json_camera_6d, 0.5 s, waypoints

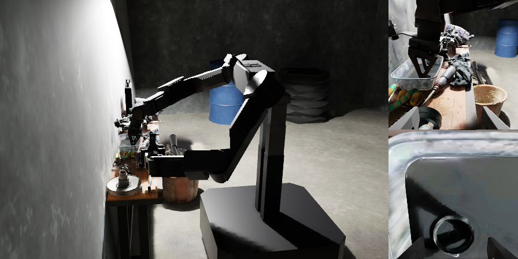R -309 64 2023, -18 93 31, -12 -33 94, 49. L -190 78 1771, -18 -39 90, 98 -6 17, 51. Base. Camera 796, 0 -94 -34
{"right": {"position": [-0.309, 0.064, 2.023], "rotation": [-0.976, -0.129, -0.174, -0.123, -0.332, 0.935], "gripper": 0.049}, "left": {"position": [-0.190, 0.078, 1.771], "rotation": [0.013, -0.919, -0.394, 0.984, -0.059, 0.169], "gripper": 0.051}, "base": [0.000, 0.000, 0.000]}

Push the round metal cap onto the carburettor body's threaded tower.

{"right": {"position": [-0.308, 0.068, 2.024], "rotation": [-0.976, -0.132, -0.173, -0.122, -0.327, 0.937], "gripper": 0.050}, "left": {"position": [-0.189, 0.077, 1.771], "rotation": [0.014, -0.924, -0.382, 0.983, -0.057, 0.174], "gripper": 0.051}, "base": [0.000, 0.000, 0.000]}
